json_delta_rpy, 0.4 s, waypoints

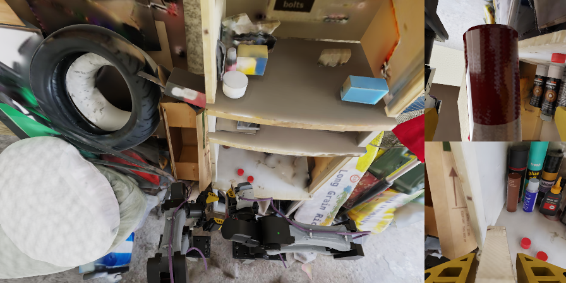R 155 -45 738, 92 24 -31, 24 -97 -3, 28. L 123 13 596, 15 -89 -42, 94 26 -21, 92. Camera -120 21 1482, 54 3 -84, 3 -100 -1

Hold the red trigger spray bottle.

{"right": {"position": {"x": -13.2, "y": 40.7, "z": 2.7}, "rotation": {"roll": 5.6, "pitch": -3.0, "yaw": 2.0}, "grip": 0.00}, "left": {"position": {"x": 0.1, "y": 0.3, "z": 0.7}, "rotation": {"roll": 0.0, "pitch": 0.3, "yaw": -0.4}, "grip": 1.00}}
